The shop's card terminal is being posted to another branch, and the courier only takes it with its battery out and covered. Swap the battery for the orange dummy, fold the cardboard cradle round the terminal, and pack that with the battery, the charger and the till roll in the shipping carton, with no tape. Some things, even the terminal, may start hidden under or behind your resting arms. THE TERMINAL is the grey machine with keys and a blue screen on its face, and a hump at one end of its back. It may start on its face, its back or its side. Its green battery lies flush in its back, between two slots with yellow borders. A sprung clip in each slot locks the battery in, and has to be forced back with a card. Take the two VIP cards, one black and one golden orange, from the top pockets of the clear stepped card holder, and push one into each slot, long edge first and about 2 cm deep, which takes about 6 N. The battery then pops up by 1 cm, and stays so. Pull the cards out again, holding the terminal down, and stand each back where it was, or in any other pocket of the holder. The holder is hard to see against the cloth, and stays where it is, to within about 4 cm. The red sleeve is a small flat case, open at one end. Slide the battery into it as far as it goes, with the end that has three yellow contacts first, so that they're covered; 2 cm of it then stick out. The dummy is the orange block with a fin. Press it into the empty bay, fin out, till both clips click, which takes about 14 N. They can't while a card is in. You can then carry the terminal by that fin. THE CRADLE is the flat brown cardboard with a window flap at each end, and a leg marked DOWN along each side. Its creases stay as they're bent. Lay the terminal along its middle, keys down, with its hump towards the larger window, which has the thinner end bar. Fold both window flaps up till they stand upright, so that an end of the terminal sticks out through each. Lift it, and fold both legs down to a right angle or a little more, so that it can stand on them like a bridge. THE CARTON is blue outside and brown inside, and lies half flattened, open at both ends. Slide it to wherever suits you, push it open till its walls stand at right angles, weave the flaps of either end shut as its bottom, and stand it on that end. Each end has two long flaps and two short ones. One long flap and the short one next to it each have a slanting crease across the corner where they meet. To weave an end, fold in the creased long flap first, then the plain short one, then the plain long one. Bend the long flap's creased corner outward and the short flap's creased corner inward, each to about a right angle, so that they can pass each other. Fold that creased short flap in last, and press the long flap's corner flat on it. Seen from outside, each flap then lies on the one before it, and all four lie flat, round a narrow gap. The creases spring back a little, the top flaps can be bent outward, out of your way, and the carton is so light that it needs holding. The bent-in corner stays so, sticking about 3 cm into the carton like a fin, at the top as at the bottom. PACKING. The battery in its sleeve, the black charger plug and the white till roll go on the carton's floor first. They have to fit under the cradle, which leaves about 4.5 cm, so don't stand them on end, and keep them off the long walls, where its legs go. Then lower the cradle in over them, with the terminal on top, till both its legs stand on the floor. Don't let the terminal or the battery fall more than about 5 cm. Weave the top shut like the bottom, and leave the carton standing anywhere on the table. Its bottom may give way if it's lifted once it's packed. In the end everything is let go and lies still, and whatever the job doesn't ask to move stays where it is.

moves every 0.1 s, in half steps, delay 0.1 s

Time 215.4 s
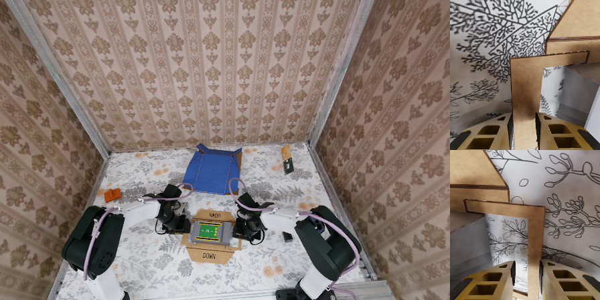C547 R512720330468595503594533490021 L455720335534594495594466493020

R495474502 L511470506
R494472504 L511468506
R494470504 L511464506
R492468506 L511462506
R492468506 L513460505
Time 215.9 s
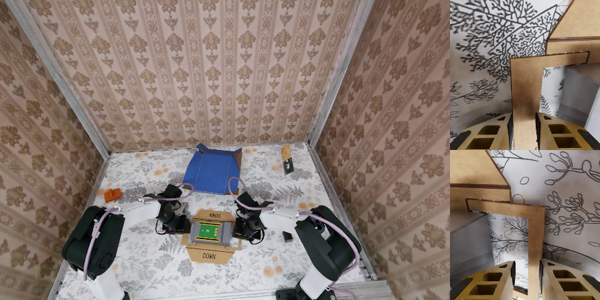C547 R512719330469595502594531489021 L455720335533594496594467493020

R490466505504500506500 L513458505
R489466507504500506500 L515454505
R489464507506500506500 L515454505
R487462508506500506500 L514452507
R487462508506500506500 L516452508504502495500
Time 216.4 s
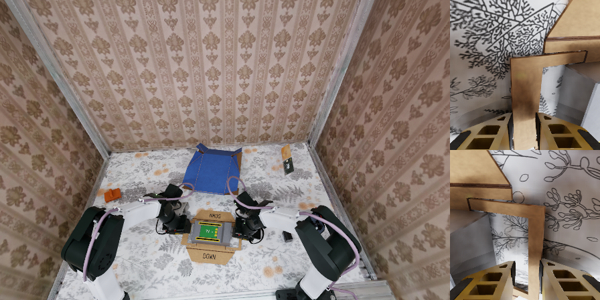C547 R512718329470595501595530489021 L456719335532595496594468493020

R484458509506500508500 L517452506504502495500
R487462508506500508500 L516456508504502495500
R487464508507500509500 L516458508505502493500
R487466508507500509500 L516460508505502493500
R487466508507500509500 L516460508505502493500
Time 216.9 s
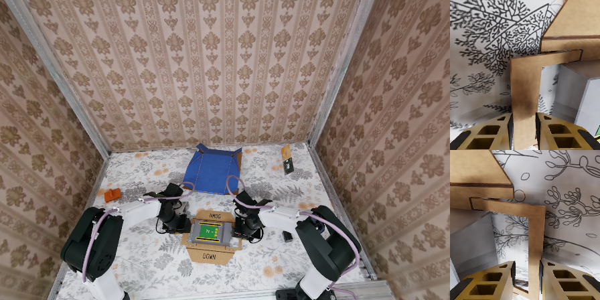C547 R512718329471596501595529488021 L456718335531595495595468493020

R487466508507498511500 L516462508505502493500
R487466508507498511500 L516462508505502493500
R487466508507498511500 L516460508505502493500
R487466508507498511500 L516462508505502493500
R487466508507498511500 L516462508505502493500
R487468506507498511500 L516460508505502493500
R487474506506498508500 L514460507505502493500
R492488504 L514462507505502493500
L513462507505500493500
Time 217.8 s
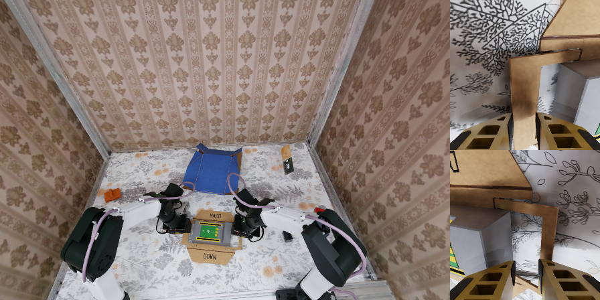C547 R510713331467594504594533490021 L456718335531595495595468492020

R501504496 L513462507505500493500
R503504497 L512462508505500493500
R503504497 L513464507503502492500
R503504497 L513464507503502492500
R503504497 L513464507503502492500
R503504497 L513464507502502494500
R503504497 L513464507503502492500
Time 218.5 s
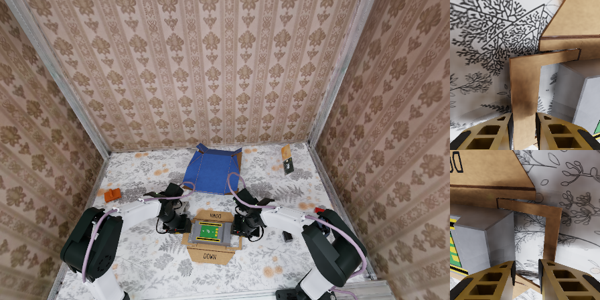C547 R510713331467594504594533490021 L456717335532595495594468492020

R503502497 L511468506504502495500
R503504497 L504476501
R503504499 L502478501
R503504497 L502480501
R503504497 L502480501
R503504499 L501480503
R503504497 L501480503
R503504497 L501480503
R503504497 L499480502
R503504497 L501480503
R503504497 L501480503
R503504497 L501480503
R507504498498500506506 L497480503501500492506
R511502498500500513506 L493480502499500485506
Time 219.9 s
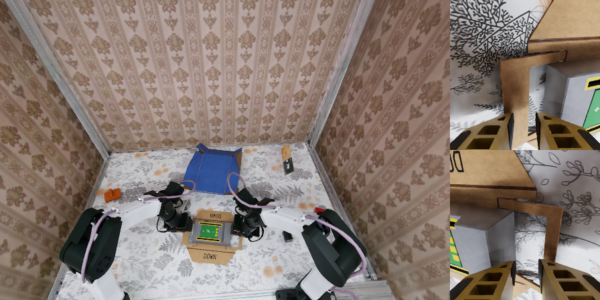C547 R510713331467594504594534490022 L458716336534594496594466491021

R516502497502500520500 L489482502499500478500
R517500500504500525500 L482486502499500472500
R513496505505500527500 L482492498498502470500
R509494505506498530500 L485498495499504468500
R506496506506498530500 L491498497500506470500
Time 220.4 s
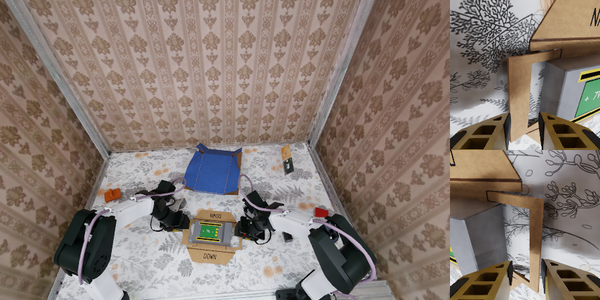C547 R513714329458591503590542488026 L456713336544590495589456495025

R504496506506496530500 L494500498502508471500
R500498506508496526500 L500506500504508476500
R497500508507496522500 L501514498503506480500
R494502506508496518500 L501520496501504485500
R493506508507496515500 L501524498500504487500
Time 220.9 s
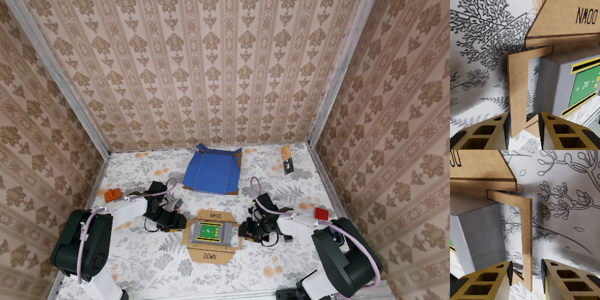C547 R515715328446584504583555488026 L454712336557582494582443494025

R495510509506498513500 L501528498500504489500
R495512509505498510500 L499532497499502491500
R497518508503500510500 L499534496499502491500
R499524504499500508500 L499532497499502491500
R499528502498500506500 L499532497499502491500
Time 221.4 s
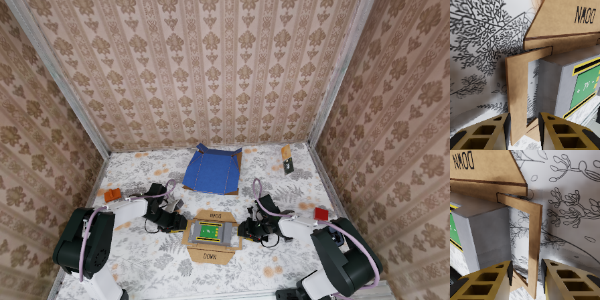C547 R514715329439579507579561492026 L455714336561579494579439494025

R499526502498500506500 L496530499499502491500
R499520502 L497526497500502494500
R501516503 L495522496
R502512501 L495520496
R504512501 L496518494
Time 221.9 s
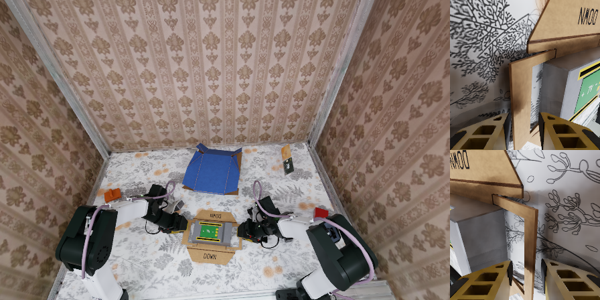C547 R513717330438578507577563492026 L456716336563577494577437493025

R504514499 L496518494
R504514499 L496518494
R504514499 L496518494
R504514499 L496518494
R504514499 L496518494
R504514499 L496518494
R505512498 L496518494
R503508497 L496518494
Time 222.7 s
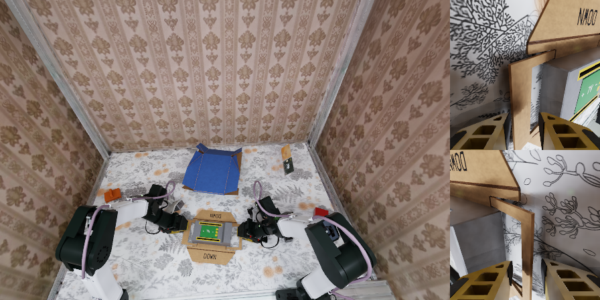C547 R513718330437578506577563492026 L456716336563577494577437493025

L496516494
L497510497
L498504499
hold
R498502499 L502502501
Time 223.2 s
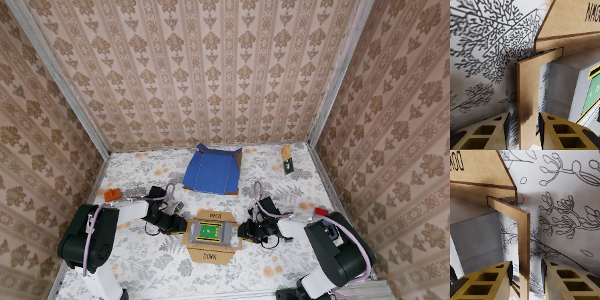C547 R514719330437577506577563491026 L455718336564577493576436493025

R496502501 L504502499
R492500499 L507502498
R489500500 L510502497
R489500500 L510502495
R489500502 L510502495
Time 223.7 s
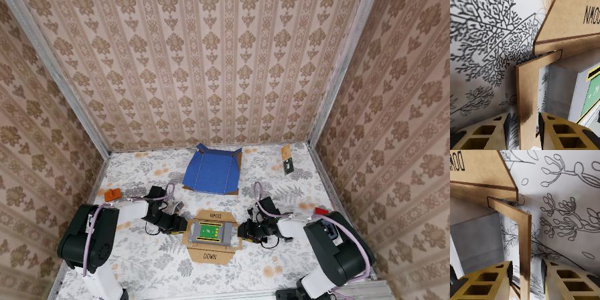C547 R513719330436577506577564492026 L455718336564577494576436492025

R487500502 L515502495
R485500501 L515502495
R485500501 L515500495
R486500504 L513500494
R490498505 L512498496
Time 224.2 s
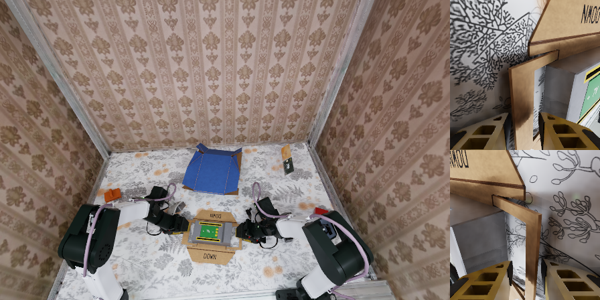C547 R512719330436576506576565493026 L457718336564576494576436491025

R492496506 L510496495
R491494507 L510494497
R491492507 L508492496
R493490508 L507490498
R493488508 L507488498
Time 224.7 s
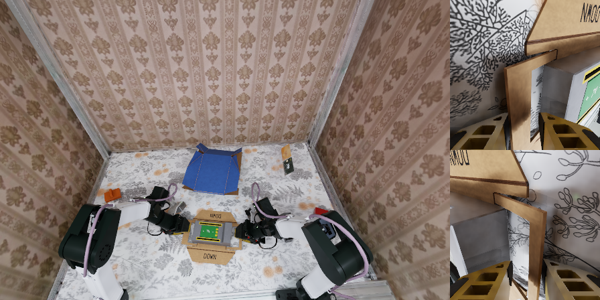C547 R511719329435576505576565492026 L458718336564576493576435492025

R492486510 L509486499
R492484510 L509484499
R492482510 L509482499
R493482508 L510480501
R493480508 L510478501
R492478510 L510474501
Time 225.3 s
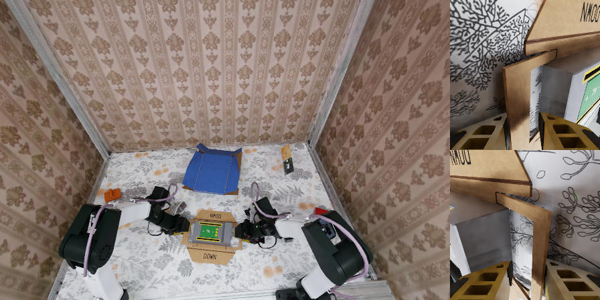C547 R510718329436576505576565492026 L458718336564576493576435493025

R493476513503504497500 L510472501
R493474513503504497500 L512470502
R492474510503504497500 L512468502
R492470512503504497500 L512466502
R492470512505504498500 L511464504
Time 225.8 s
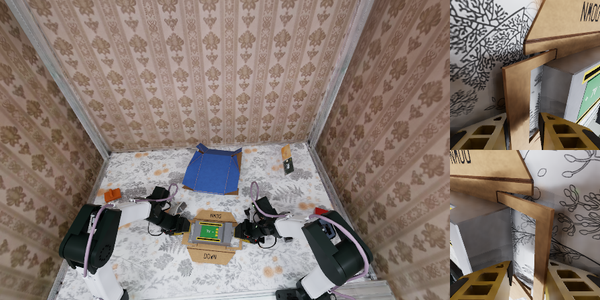C547 R510718329436577504576564491026 L458718335564576493576435493025

R492468512505504498500 L509464503
R491468514505504498500 L511462504
R491470514505504498500 L511462504
R491472514505504498500 L511462504
R491472514505504498500 L509466503
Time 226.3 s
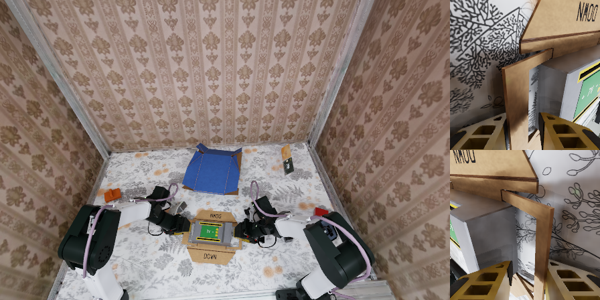C547 R510717329436577504576564491026 L459718335564576493576435493025

R491472514505504498500 L509466503
R491474514505504498500 L509468503
R491474514507504498500 L509468503
R491474514507502498500 L509468503
R493474514507502498500 L509468503
R493474514507502498500 L509468503
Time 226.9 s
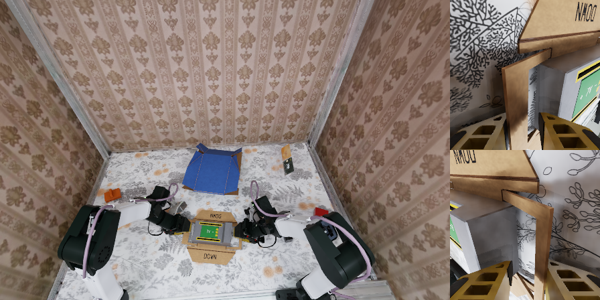C547 R510717329436577503576564490026 L459717335564576493576435493025

R493474514507504498500 L507472505
R493474514507504498500 L502484505
R491474514507504498500 L499496502
R493474514507502498500
R493476513505502498500
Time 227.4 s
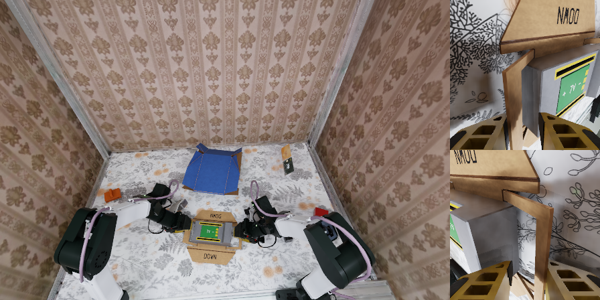C547 R510716329436577504576564490026 L460713336565576494576435492025

R493476513505502498500
R493476513505504498500
R492476512507504498500
R493476514507504498500
R493476513507502498500
R493476513507502498500
R493476513507504498500
R493476513505504498500
R493476513505504498500
R493476513507502498500
R493476513507502498500
R493476513505504498500
R493476513505504498500
R493476513505504498500
R493476513507502498500
R493476513507502498500
R493480513505502498500
R495484513505504498500
R496486511505504498500
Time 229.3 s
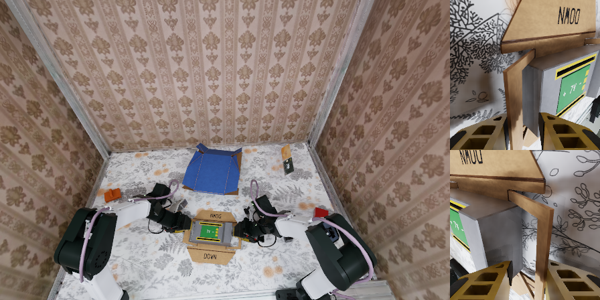C547 R510715329436577504576564491026 L460713336564576494576435493025

R496486511505504498500
R496486511505502498500
R496486511505502498500
R496486511505502498500
R496486511505502498500
R496486511505504498500
R496486511505504498500
R496486511505502498500
R496486511505502498500
R496486511505502498500
R496486511505502498500
R496486511505502498500
R496486511505502498500
R496486511505502498500
R496486511505502498500
R497486509
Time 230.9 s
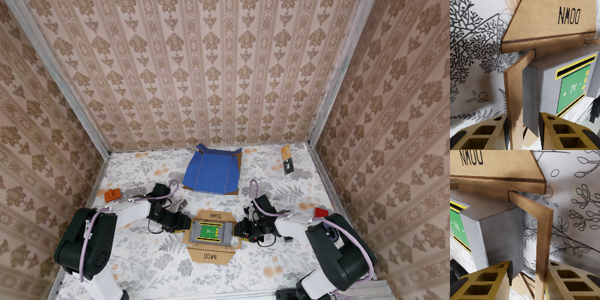C547 R509715329436577504576564491026 L460713336564576494576435493025

R497490508
R501496504
hold
hold
hold
R506498500500502500519 L496496501
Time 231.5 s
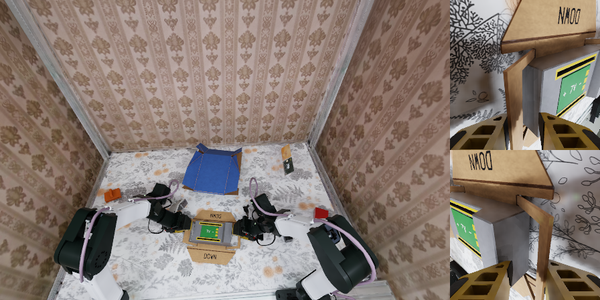C547 R509713330436577506577564492026 L460713336564576494576435493025

R511498498500502500519 L492492499
R516496497498502499511 L484484498
R521498495 L479474499
R524500492 L471466503
R526500492 L471458503504504499500
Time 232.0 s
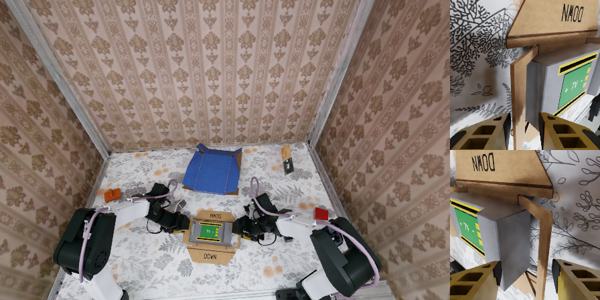C547 R509712330436577507576564492045 L459713335564577493577436495025

R529490489 L472460490519510500500
R536482487 L474462478531516503500
R539474491501498498500 L475470468537520503500
R539470497503496497500 L477484462538520505500
R544472520513500488500 L478494467540520506500
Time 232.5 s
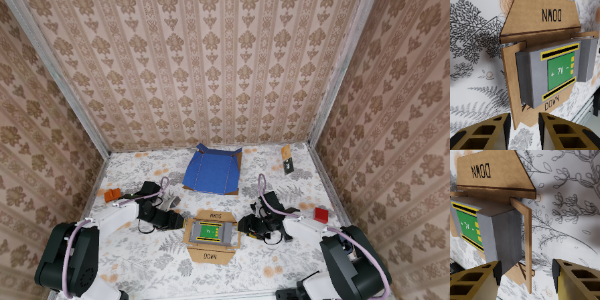C547 R515709331438578509577563490045 L454704335564577500576437484025

R553476542522502480500 L480496472544522507500
R546488538520504480500 L485496488540518506500
R552490546524506475500 L487494495543518505500
R558490552527508471500 L487494493545518505500
R551490548524508475500 L489496494539516503500
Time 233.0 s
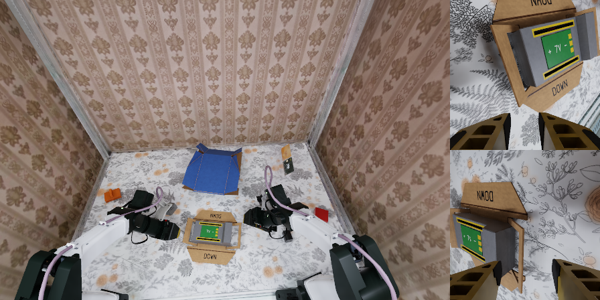C547 R523703338446581521583556495045 L451702327561578509575446463025

R554484557526508473500 L489492494543516505500
R558482563530508470500 L489490494545518503500
R552486557526508473500 L489496494539514503500
R557484561529510472500 L489492496541516504500
R559480568534510470500 L488490498545516505500
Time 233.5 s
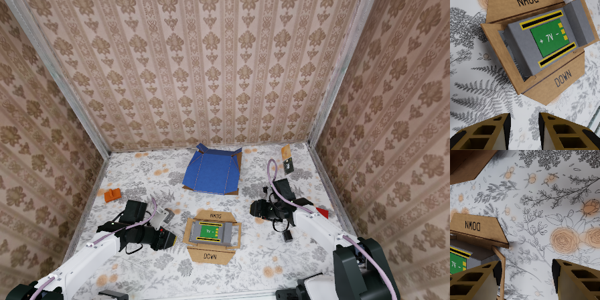C547 R531700348459584536590544498045 L449699322561576520572456447025

R551478567532508475500 L490494499538514505500
R553470578537510473500 L489490496543516505500
R556466586542510472500 L487490495547518506500
R552472576537510475500 L487494495541516504500
R556470581537510473500 L489490496543516505500
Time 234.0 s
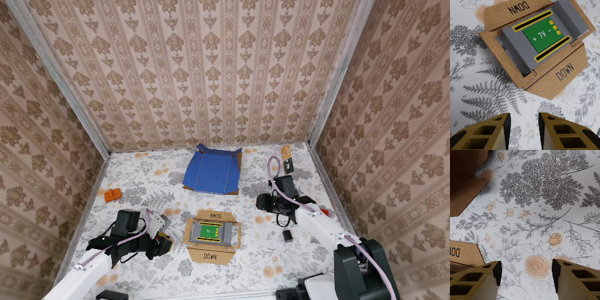C547 R540697357474582551595531499045 L447697319562573530568470433025

R558470587540512470500 L491490495541516504500
R551474578535510474500 L495492496535514504500
R553476578535512472500 L495490496535514502500
R552474576533510473500 L495494496533514503500
R552474576535512474500 L496496492531514503500
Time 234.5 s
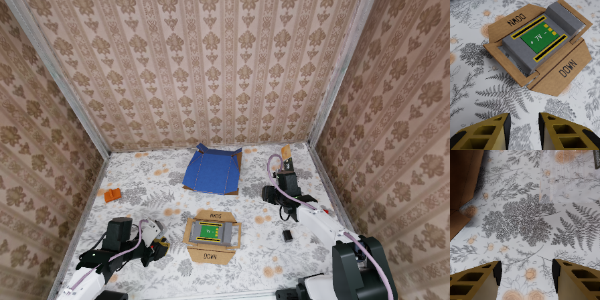C547 R547693367488575565598518498045 L444694316562568540564486425025

R542478562528510480500 L501496496523514500500
R537478556526508482500 L503498497517512500500
R535482551523508483500 L505502498511510498500
R536486549521508484500 L506504496510510497500
R533486546520508486500 L504506495508508496500
